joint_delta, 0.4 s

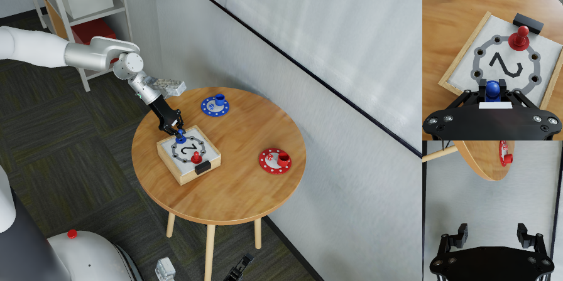R joints 69 81 -119 -90 -11 -7 -31, 453 -399 114, 85 35 -39, 38 9 92, 65. L joints -51 35 65 -73 -35 32 -32, 535 72 88, 33 -55 -76, -86 -51 0, 15. Camera 223 -614 911, 35 56 -75, 86 -51 2

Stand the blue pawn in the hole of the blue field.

R500500500500500500500501 L504490504519504487500485
